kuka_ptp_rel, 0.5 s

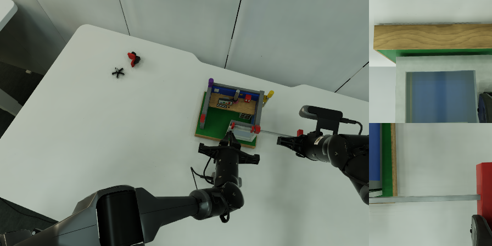R joints 8 112 -78 -6 39 9, 446 -237 126, 35 3 -94, 9 -100 0, 11. L joints -57 143 -95 85 51 55, 433 -52 70, 86 8 -51, -10 100 -1, 7. Camera 164 -1 733, 38 13 -92, 31 -95 0

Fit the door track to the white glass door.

R: PTP_REL {A1 5.39, A2 0.79, A3 -0.67, A4 -2.62, A5 0.13, A6 7.22}
R: GRIP(0.0)
L: PTP_REL {A1 0.09, A2 0.03, A3 -0.42, A4 -0.42, A5 0.10, A6 -0.10}
L: GRIP(21.9)
